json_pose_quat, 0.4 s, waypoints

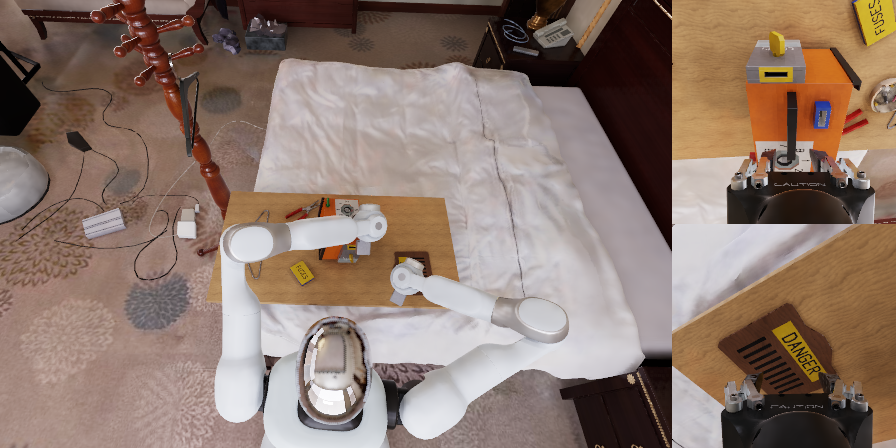R 475 -259 207, 45 -22 -86, 44 90 0, 69. L 603 -15 340, 55 19 -81, -15 98 13, 43. Camera -92 1 1411, 54 3 -84, 8 -100 2
{"right": {"position": [0.475, -0.259, 0.207], "rotation": [0.254, 0.216, 0.941, -0.058], "gripper": 0.069}, "left": {"position": [0.603, -0.015, 0.340], "rotation": [0.294, -0.055, 0.951, 0.083], "gripper": 0.043}}

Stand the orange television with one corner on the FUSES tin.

{"right": {"rotation": [0.254, 0.215, 0.941, -0.058], "gripper": 0.070}, "left": {"position": [0.605, -0.010, 0.295], "rotation": [0.293, -0.051, 0.951, 0.082], "gripper": 0.042}}
